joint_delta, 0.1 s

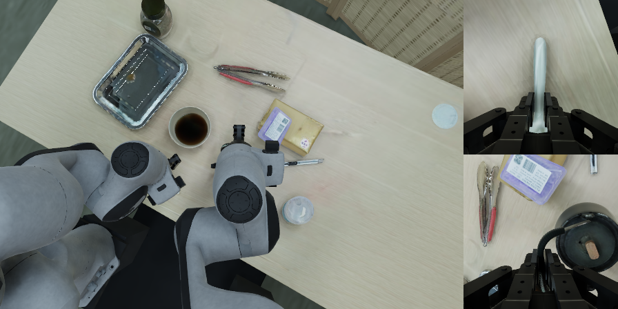R joints 12 -6 19 -155 -6 172 56, 429 7 188, 36 17 -92, -83 -40 -40, 7. L joints -11 1 -6 -173 -1 174 58, 283 166 36, -1 0 -100, -87 49 1, 11. Camera 312 -34 1001, 11 5 -99, 45 -89 0

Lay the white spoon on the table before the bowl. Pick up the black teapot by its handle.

R493506502507496511503493 L490536511521532518466489
